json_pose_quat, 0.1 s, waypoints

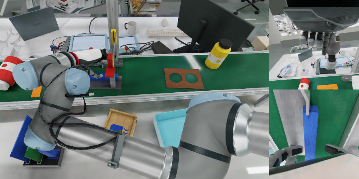R 690 130 238, 2 -34 -94, 100 0 2, 43, tips -27 89 210, -26 151 213, -33 93 138, -54 91 136, -77 93 132. L 629 379 602, 1 1 -100, 100 3 1, 41, tips 5 99 201, 7 159 202, 21 107 130, 41 110 127, 63 116 119. Camera 182 11 825, 56 -6 -83, -4 -100 5
{"right": {"position": [0.690, 0.130, 0.238], "rotation": [0.130, 0.696, 0.696, -0.118], "gripper": 0.043, "thumb": [-0.027, 0.089, 0.210], "index": [-0.026, 0.151, 0.213], "middle": [-0.033, 0.093, 0.138], "ring": [-0.054, 0.091, 0.136], "little": [-0.077, 0.093, 0.132]}, "left": {"position": [0.629, 0.379, 0.602], "rotation": [0.000, -0.698, -0.716, -0.005], "gripper": 0.041, "thumb": [0.005, 0.099, 0.201], "index": [0.007, 0.159, 0.202], "middle": [0.021, 0.107, 0.130], "ring": [0.041, 0.110, 0.127], "little": [0.063, 0.116, 0.119]}}

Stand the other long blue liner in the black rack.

{"right": {"position": [0.682, 0.123, 0.234], "rotation": [0.134, 0.709, 0.677, -0.141], "gripper": 0.049, "thumb": [-0.027, 0.090, 0.210], "index": [-0.026, 0.150, 0.213]}, "left": {"rotation": [0.000, -0.696, -0.718, -0.004], "gripper": 0.048, "thumb": [0.005, 0.100, 0.200], "index": [0.007, 0.158, 0.201]}}
